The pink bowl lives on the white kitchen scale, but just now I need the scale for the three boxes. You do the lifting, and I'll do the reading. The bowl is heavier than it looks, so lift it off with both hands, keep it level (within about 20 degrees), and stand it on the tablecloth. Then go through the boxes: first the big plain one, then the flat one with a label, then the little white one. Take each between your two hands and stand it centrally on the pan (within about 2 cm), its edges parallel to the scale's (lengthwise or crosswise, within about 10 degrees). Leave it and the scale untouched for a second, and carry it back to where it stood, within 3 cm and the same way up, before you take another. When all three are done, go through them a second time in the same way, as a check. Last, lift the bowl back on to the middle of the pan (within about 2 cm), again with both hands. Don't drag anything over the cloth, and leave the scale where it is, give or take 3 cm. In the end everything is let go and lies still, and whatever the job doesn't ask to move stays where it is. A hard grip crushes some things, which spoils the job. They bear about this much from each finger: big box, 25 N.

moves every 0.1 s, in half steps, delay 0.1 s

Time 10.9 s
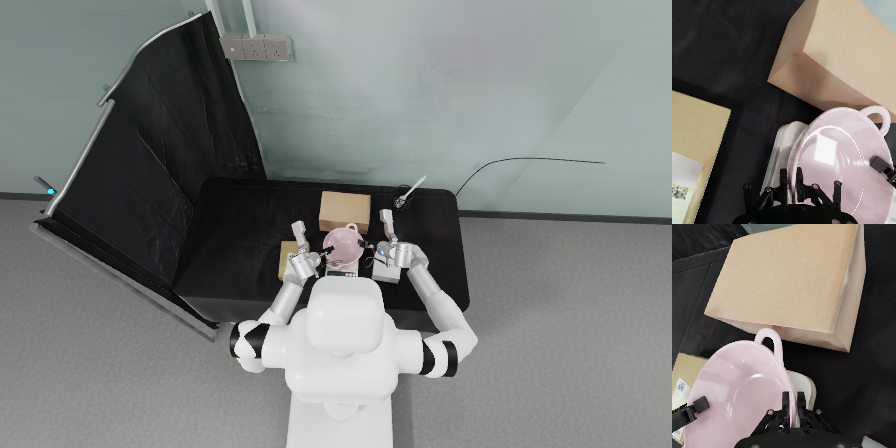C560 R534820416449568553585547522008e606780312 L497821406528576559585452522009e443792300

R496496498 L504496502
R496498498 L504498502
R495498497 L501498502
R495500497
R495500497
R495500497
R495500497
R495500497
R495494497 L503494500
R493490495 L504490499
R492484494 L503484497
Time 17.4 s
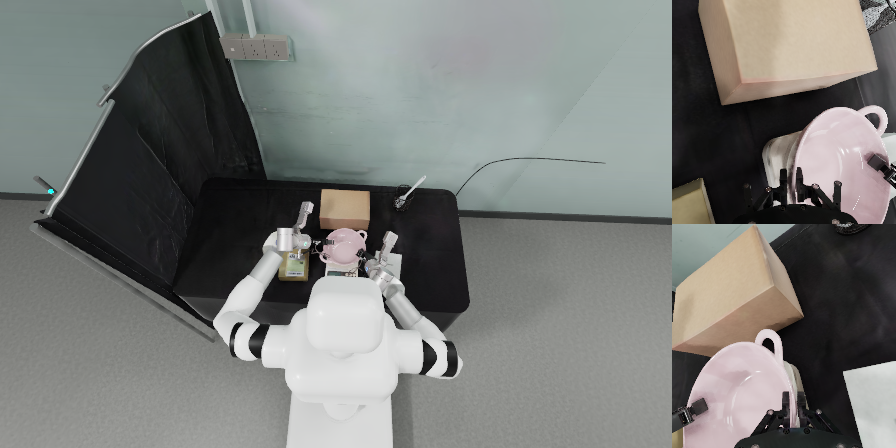C560 R537822406486567573584547472008e594790295 L500822416557575534582450473009e422780326

R488500479498520501500 L496502514500520503500e464452551
R488500486500510503500 L492502512501512504500
R490500488500510503500 L493502511501510504500
R490500485500514503500e462512480 L496502511501512502500
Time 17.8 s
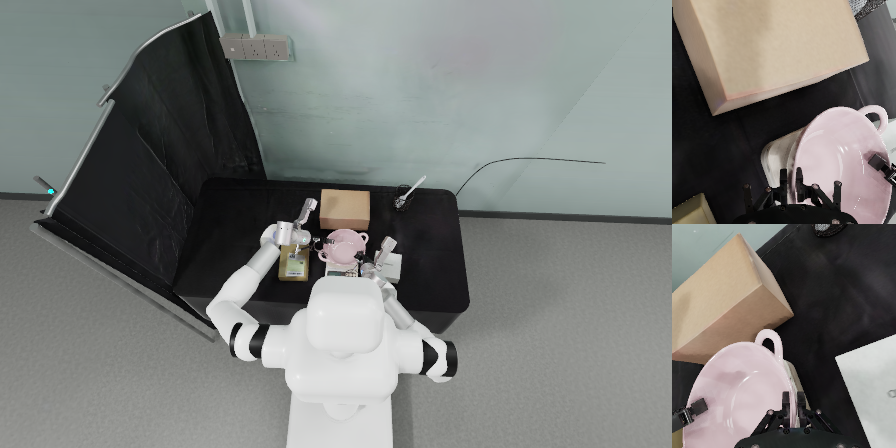C560 R536822403495567574580547463008e589792292 L501822417560575527579451463008e417773334

R489500483500514503500e454512476 L496502511501514502500e482458538
R490502488500508503500 L495502509500508503500e480460532
R489502491500506503500 L492504509501506504500
R489502491498508501500 L494504508501506504500
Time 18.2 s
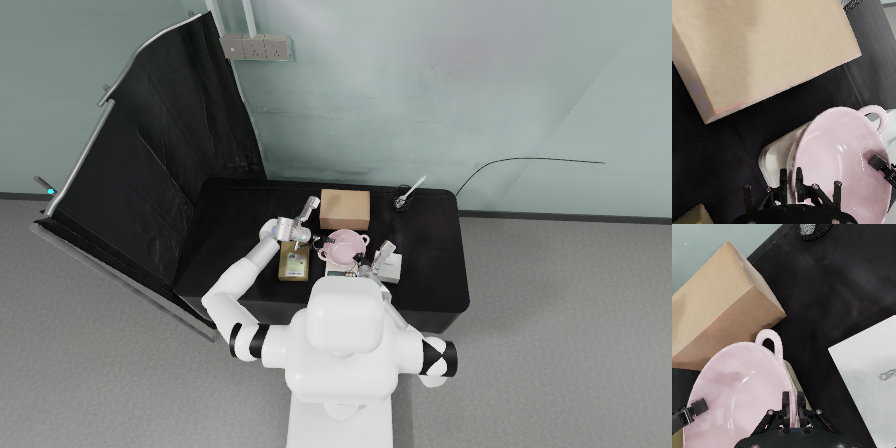C560 R536822401502567575577547456008e583794289 L502822418562575522575450456008e415768339

R489502493498504501529 L492504509500504503528
R491502495500500503529e484504490 L491504508500500503528e493486511
R492500496500498503521e487502490 L496502501501500502520e492488506
R490498498 L503498497500502500505
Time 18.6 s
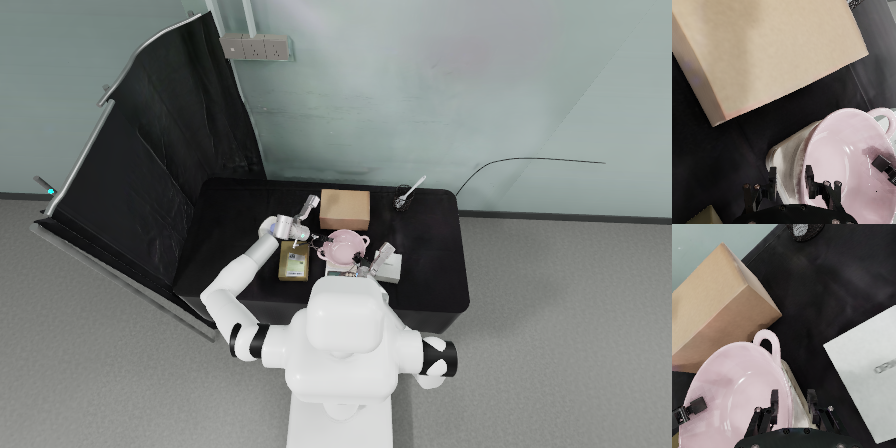C560 R536823400504567574576546453035e581794288 L499823420561576522576452456035e415766341

R490494501 L507496496
R490494501 L507494499
R493496501 L503496500
R494498499
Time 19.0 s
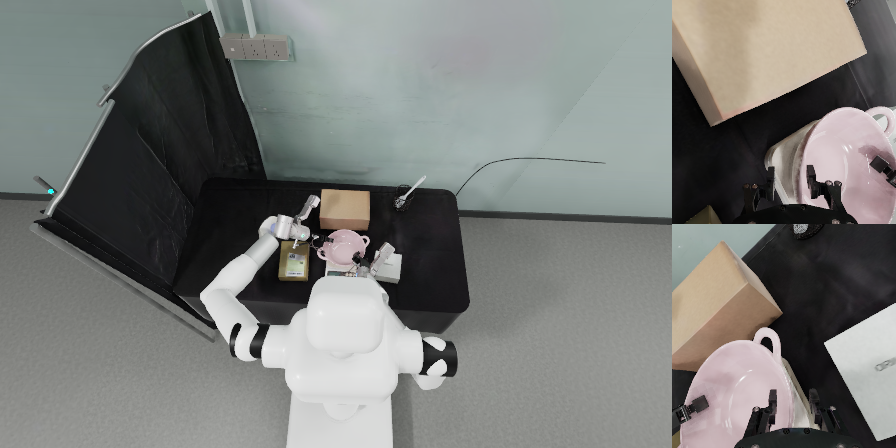C560 R535822400503567574575547454036e580794288 L500823420562576521575452455035e415765341

hold
hold
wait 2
R502480493 L492480499
R504460483 L484460500
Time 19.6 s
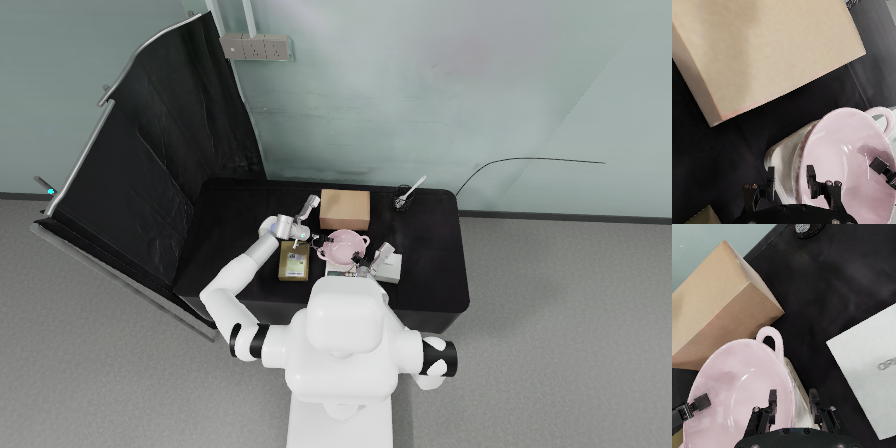C560 R535821400503567574575547454036e580794288 L500822419562576520575451455035e414765341

R514442488503494503500 L476440499500494497500
R523438496502488506500e507498481 L472432495501488494500e456470485
R537450516506480508500e524494485 L472448482498478491500e447474468
R534466529507474515500 L471466478497470490500
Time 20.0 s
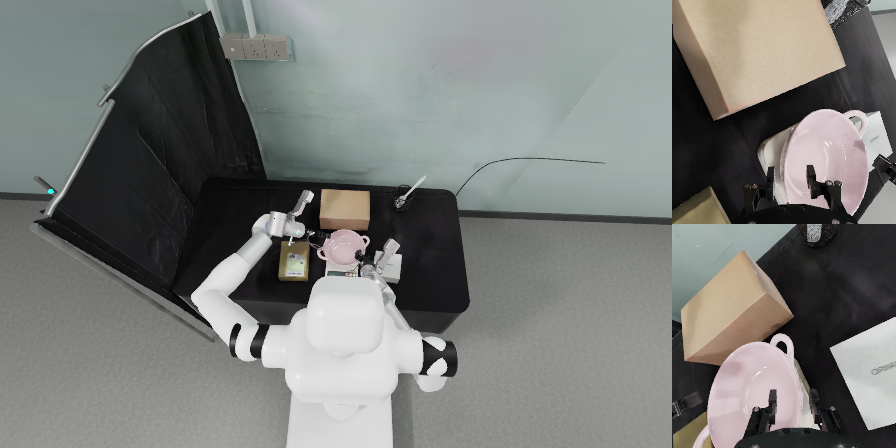C560 R536811398494566575577550461036e583793286 L496811418563574524576448461035e408762338

R543478532506472510500 L477476467494470487500
R541476536508472509500 L478478464493470488500
R538478539509472511506 L479480465493470488506
R538480539507472512506 L480482464494470487506
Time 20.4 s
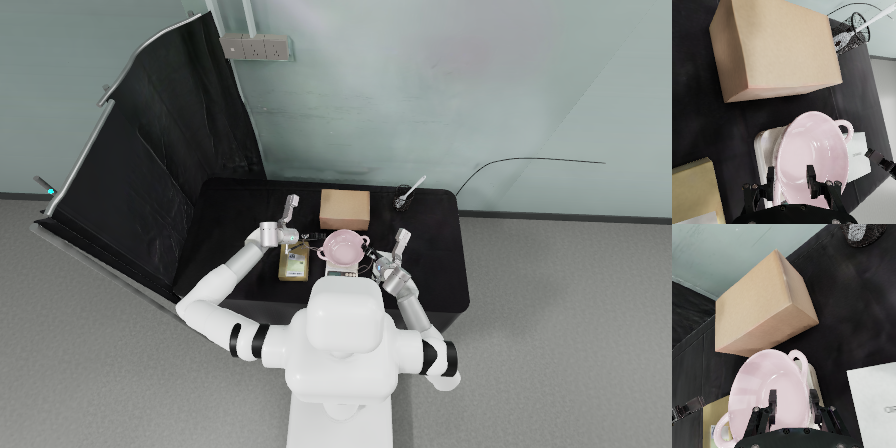C560 R541805405467560573577562484038e595789288 L491804412563568537577438483037e399759327

R534488537506472510506 L482490463493468488506
R529490541506472510500 L485498458493468488500
R521498537506472510500 L491506458493472488500
R515502534506478508500 L495512463494476490500
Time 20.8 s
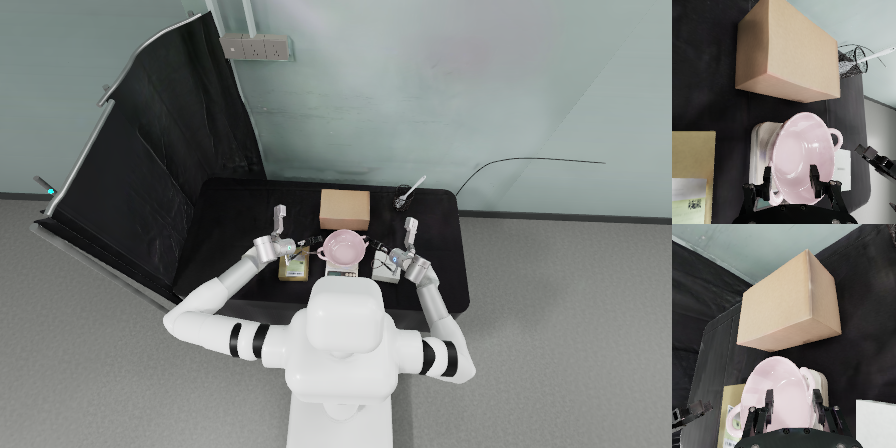C560 R544803410448553567572569502043e604785292 L489802406560565547573432501043e394758319

R511506525504484505500 L497510471496482493500
R503508519501488504500 L502510477496488495500
R500508513503490503500 L504510483496490495500
R498510510503490503500 L507510486498490494500
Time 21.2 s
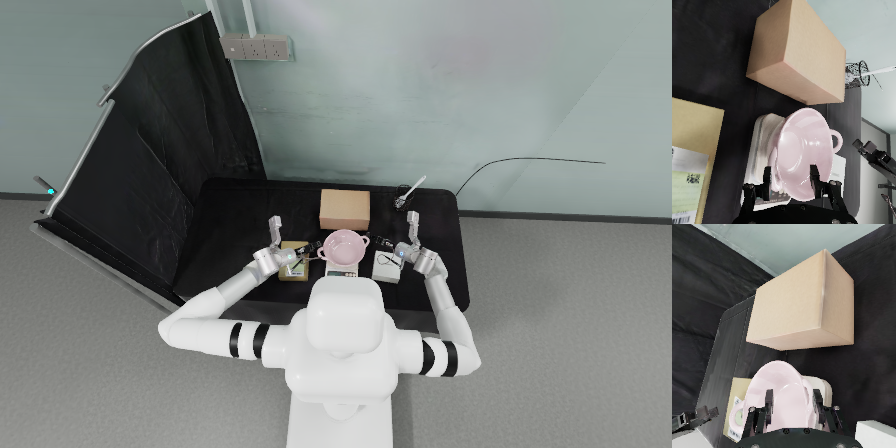C560 R544804415436548560567573514043e608782299 L488804401556563553568428513043e392757313

R498510510503490503500 L507510486499490496500
R496510511503490503500 L508512485497490497500
R498510510501490502500 L508512485496492495500
R501506507 L507508489497496497500
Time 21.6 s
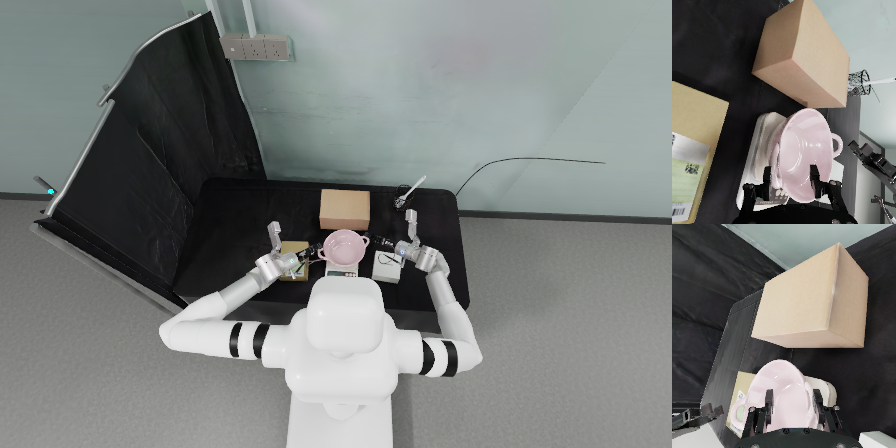C560 R543806416431545556564574519043e608781301 L489805400554562557565426519043e392758311

R505502506 L505504493
R503500503e510492502 L505502496
Re510492502 L503502497
R505500503
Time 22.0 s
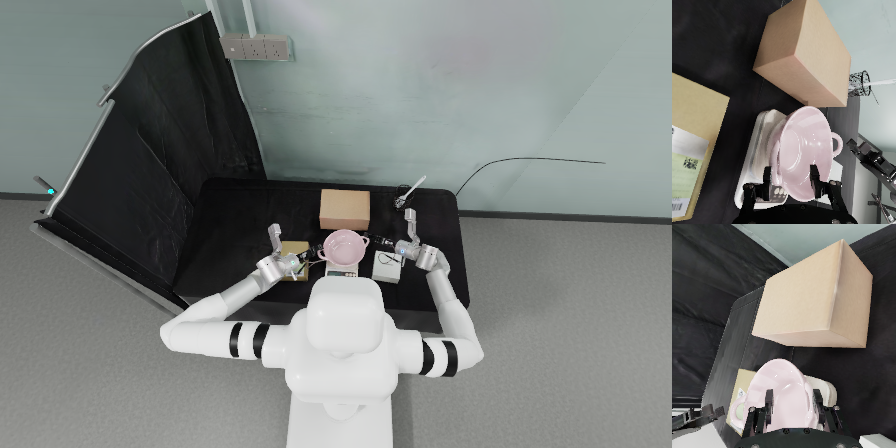C560 R542806416430545555564574521043e609780303 L490806399554562557564426520043e393759311

R504500505
R503500503
hold
hold
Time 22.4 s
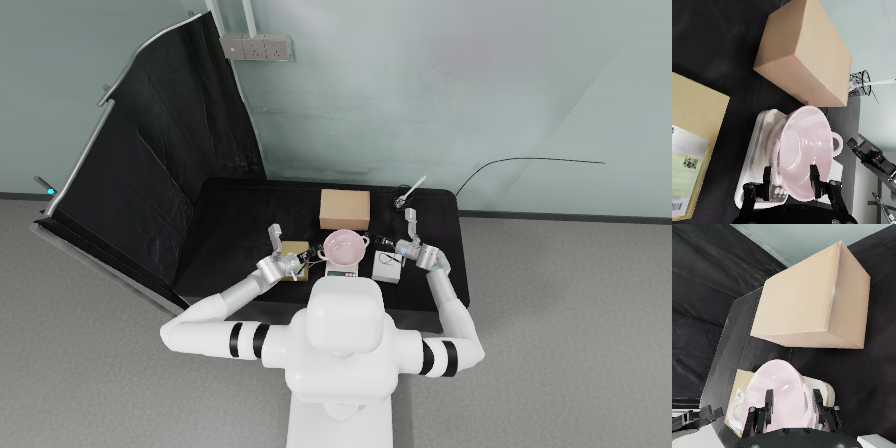C560 R543806416430545555564574520043e609780303 L490806399554562557564426520043e393760311

hold
R497520500501502502500 L504522505
R494540502 L508544509
R487552497 L509552508
R484544500 L511544507
R487530500498500501493 L509530505499500498493
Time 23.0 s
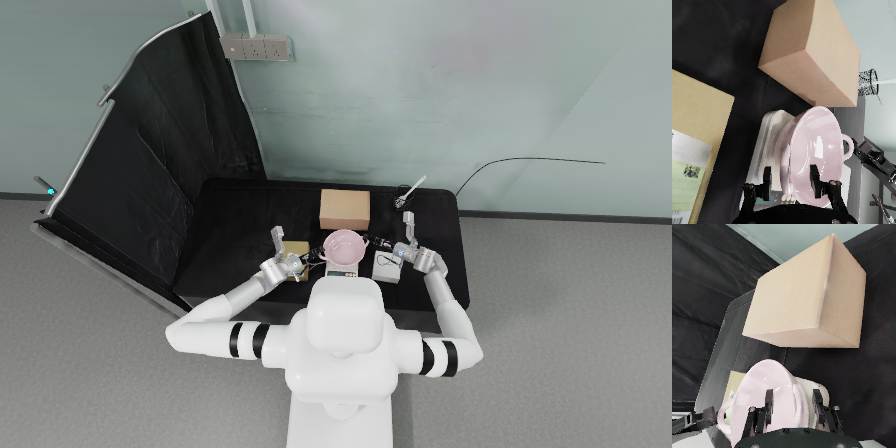C560 R541814417431545557564574520043e608781303 L492814400554562557564426520043e396763311

R490518501498500501493 L508518504499500498493
R493506501500500500460 L504508505500500500460
R496502501500500500463 L501502504500500500462
R498500501500500500476 L498500504500500500476
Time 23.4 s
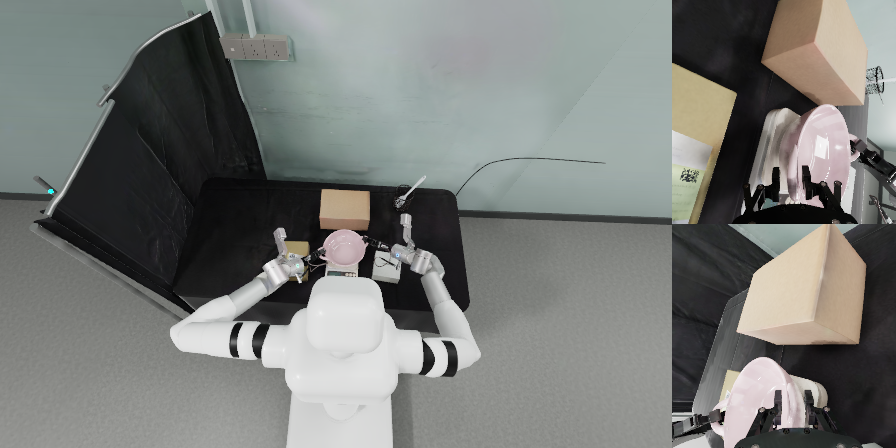C560 R540816417430545556564574520016e607782303 L493817400555562556564426520017e397765312

R500500500500500500493 L497500503500500500490
R500500500500500500493 L497500503500500500490
R500500500500500500493 L497500503500500500490
R500496500 L497496503
R500490500 L497490503
R500480500 L497480503
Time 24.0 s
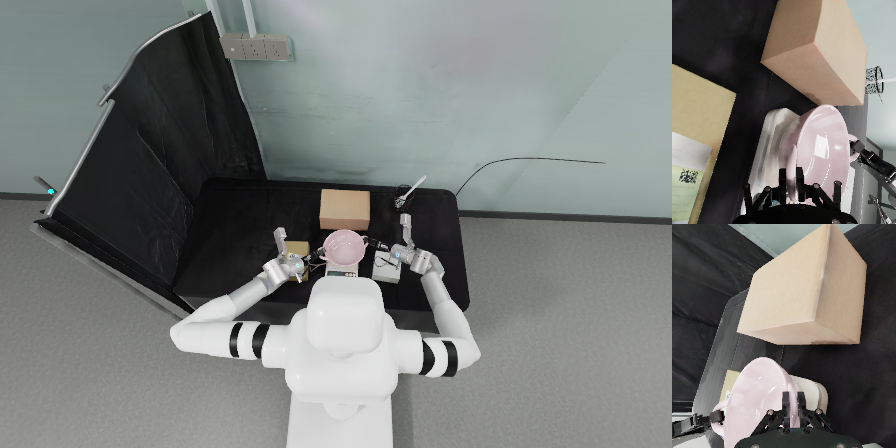C560 R540816417431545556564574520008e607782303 L493817400555562556564426520011e397765312

R501470502 L498470504
R503456503 L499456506
R503448503 L499448506
R501460504 L499462506
